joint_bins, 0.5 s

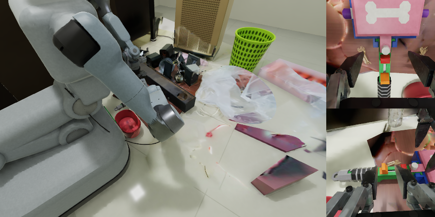R joints -38 56 -46 90 16 -6 -29, 269 127 140, -2 83 -56, 100 4 1, 28. L joints -20 -53 106 -99 -149 7 -40, 347 178 108, 2 -1 -100, 4 -100 1, 69. Camera -97 -660 893, 43 53 -74, 77 -63 0

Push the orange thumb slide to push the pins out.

128 128 128 128 128 128 128 73 148 116 128 151 134 126 140 175
